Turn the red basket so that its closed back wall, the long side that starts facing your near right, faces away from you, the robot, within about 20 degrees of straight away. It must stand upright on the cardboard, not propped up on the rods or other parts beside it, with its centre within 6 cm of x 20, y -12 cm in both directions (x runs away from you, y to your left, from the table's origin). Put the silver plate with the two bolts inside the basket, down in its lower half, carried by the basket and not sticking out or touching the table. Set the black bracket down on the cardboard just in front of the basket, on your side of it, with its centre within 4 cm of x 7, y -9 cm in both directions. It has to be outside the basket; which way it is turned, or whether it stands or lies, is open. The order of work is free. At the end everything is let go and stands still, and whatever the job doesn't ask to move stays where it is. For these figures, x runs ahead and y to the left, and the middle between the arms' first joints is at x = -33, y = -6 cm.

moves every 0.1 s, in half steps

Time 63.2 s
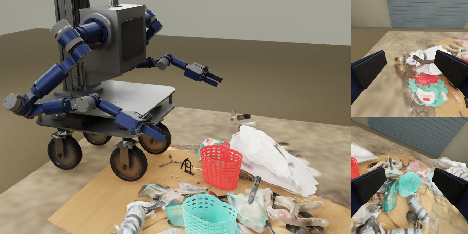C520 R492642592587535466477467409086e354626629 L559642781588536468466499406086e426628832

L494508489514508502500
L486518480531516505500
L480526467550526508500
L476534455565536511500
L473538452567538513500e630536522
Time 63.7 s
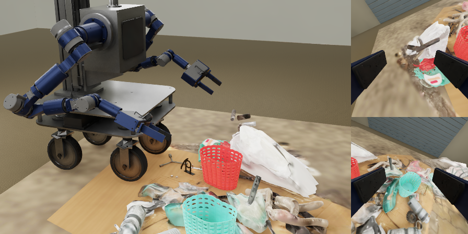C520 R492642592587535466477467409086e354626629 L555648774578553467448528420086e438632838

L476532453568536508500
L473534450564542509500
L475532451557550511500
L473536448553554513500
L475538450555554513500
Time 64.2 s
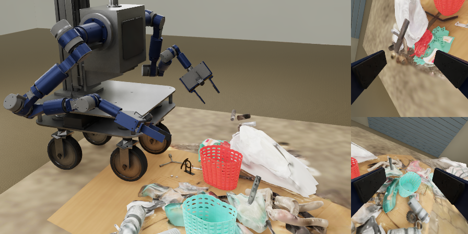C520 R492642592587535466477467409086e354626629 L547658758557578475418555484086e475637830

L475538450553556511500
L475538450549556514500
L470544446543560515462e557492429
L469544440539566516462e541492430
L465548441538566518484
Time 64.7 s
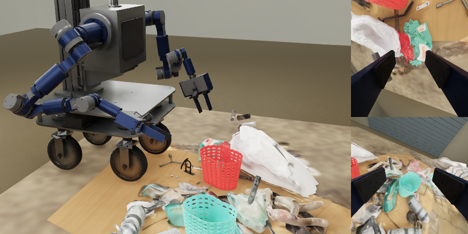C520 R492642592587535466477467409086e354626629 L538670743534593485425536555051e496634813

L467548441536566518500
L467552437529568517500e529484432
L464558433523570518500e512488431
L459560426520568521500
L458566430521568519500
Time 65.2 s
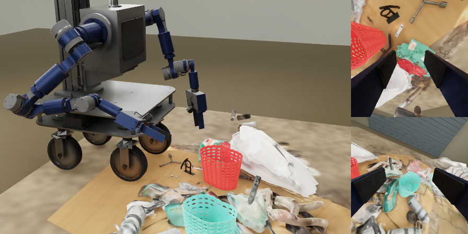C520 R492642592587535466477467409086e354626629 L529686724511599495475508597049e504629795

L460572424515566516500e494482416
L457580418511564514500e474486409
L463580437506542511500
L475582462505524507500
L487560482503512504500e466504467
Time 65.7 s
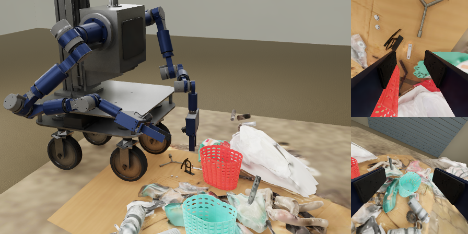C520 R492642592587535466477467409086e354626629 L521706708501600500518500598049e502624777

L494540503e461514484
L493522507
L495508505
L497504505
L497504505
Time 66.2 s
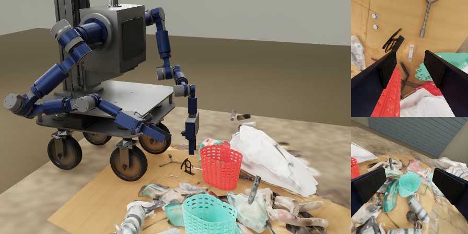C520 R492642592587535466477467409086e354626629 L521709707501600500519500598049e497625775

L497504507
L497502507
L499502504
hold
L499516504500498500475
L499532506500498500475
L499552508500500502491
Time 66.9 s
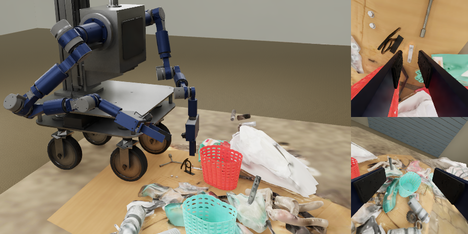C520 R492642592587535466477467409086e354626629 L521714708501600500518500598026e497626774

L499566508e474506488
L499564506e473504484
L494556501
L498538500
L500522500
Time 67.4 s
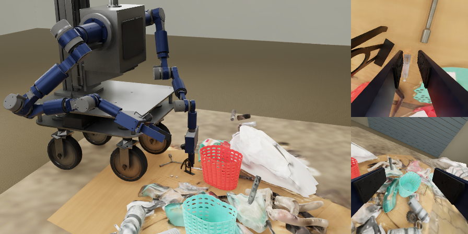C520 R492642592587535466477467409086e354626629 L520728710499600501518499598024e493625771

L502510500498500498476
L502502500500500500476
hold
hold
hold
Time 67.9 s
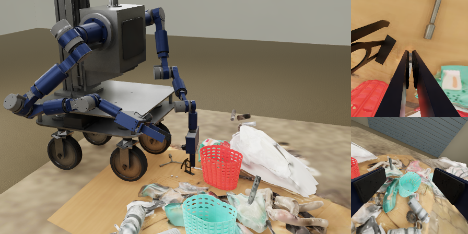C520 R492642592587535466477467409086e354626629 L521729709500600500518500598004e494625771

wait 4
L500474500
L500446500
L500420502500492500497
L500396500500486500497
L502410498498456500497
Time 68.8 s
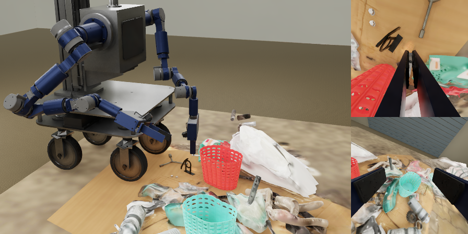C520 R492642592587535466477467409086e354626629 L521709708500600499506501600004e493627774

L505428495498426498497e465506484
L505434493500420500497e461500472
L503436493500418500497
L508440486498418500497
L511444484498418500497
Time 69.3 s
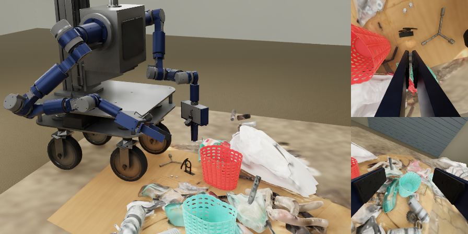C520 R492642592587535466477467409086e354626629 L523692707501600498434502575004e485626767

L520450474498420500497
L524458465496420501497
L537468453492418501497
Re500500500 L525484469494456499497e513478480
L528484465494456499497
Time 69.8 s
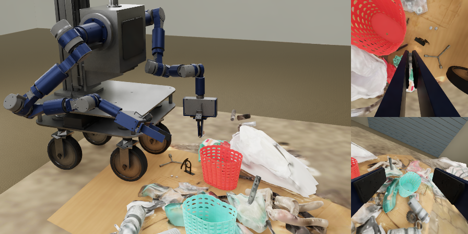C520 R492642592587535466477467409086e354626629 L529684698502600495402503520004e485617756

Re500500500 L522492474496464501497e516482487
L534498460494456501497
L556500436490428500497
L559496429488428500497
L554496436490438500497
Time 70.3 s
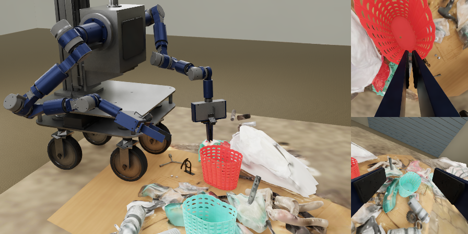C520 R492642592587535466477467409086e354626629 L541685684505599489407501464004e492606750

L537496457494460499497
L526494473495478497497
L512498488498488498497
L504498497
hold
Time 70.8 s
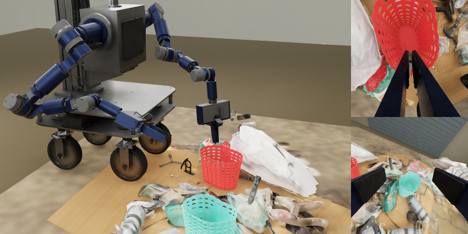C520 R492642592587535466477467409086e354626629 L545684679509599487414501450004e497598747

hold
hold
hold
Le525506516
hold
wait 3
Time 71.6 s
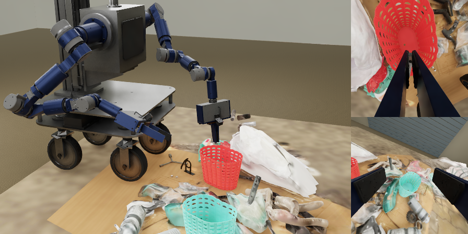C520 R492642592587535466477467409086e354626629 L546683678509599487414501450004e499599748

hold
hold
hold
hold
hold
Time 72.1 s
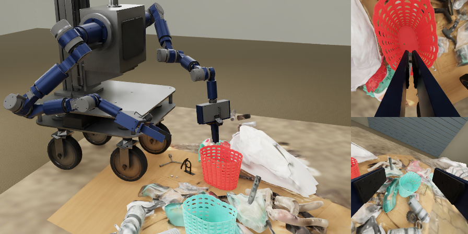C520 R492642592587535466477467409086e354626629 L545683679508599487414501450004e500599749

L500520498493500497497
L502540498486500492497
L498570498480498487497
L497588494473498484497
L496596499480498489497
